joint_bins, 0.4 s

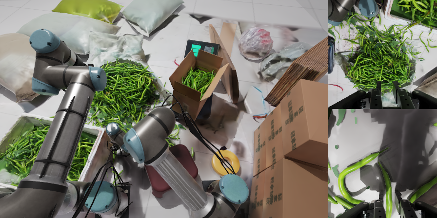R joints 135 -32 92 -153 -91 6, 382 299 19, 5 4 -100, -63 78 0, 25. L joints 84 -105 103 -115 -87 -6, 503 359 621, 45 0 -89, 0 100 0, 25. Camera -136 21 1228, 57 -3 -82, -5 -100 0

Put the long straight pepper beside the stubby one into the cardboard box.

128 128 129 126 129 127 0 128 128 128 128 128 128 70
